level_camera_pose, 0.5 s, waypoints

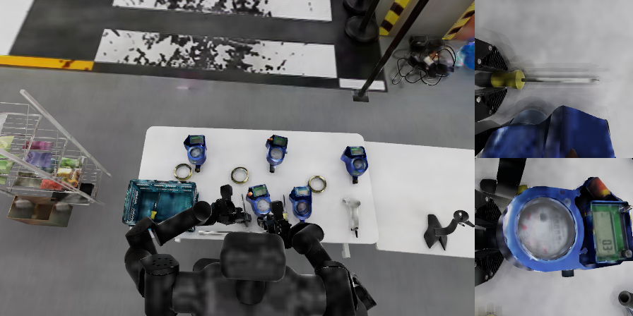R 156 1412 295, -25 86 45, 96 15 26, 27. L 68 1428 292, 45 89 4, 88 -45 12, 20. Camera 1450, 2 92 40, 100 -2 0
R539853324475586545596515526027 L517857323545589504588455512020

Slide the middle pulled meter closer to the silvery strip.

R537853321484585550599515505000 L517857323545589504588455512000
